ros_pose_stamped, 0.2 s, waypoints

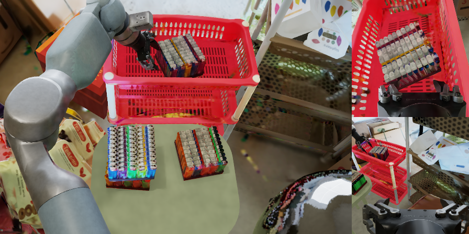R 300 -568 872, 69 41 -60, 50 -86 -2, 104. L 712 98 617, 21 -50 -84, -97 1 -24, 70. Camera 3 184 1500, 49 -13 -86, -6 -99 11
right_pose: {position: {x: 0.3004, y: -0.5682, z: 0.8724}, orientation: {x: -0.864, y: -0.229, z: -0.432, w: 0.123}}
right_gripper: {position: 0.1036}
left_pose: {position: {x: 0.7116, y: 0.0983, z: 0.6168}, orientation: {x: 0.653, y: -0.703, z: 0.263, w: 0.098}}
left_gripper: {position: 0.0702}

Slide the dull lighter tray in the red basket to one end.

left_pose: {position: {x: 0.7129, y: 0.0700, z: 0.6175}, orientation: {x: 0.653, y: -0.702, z: 0.265, w: 0.098}}
left_gripper: {position: 0.0698}
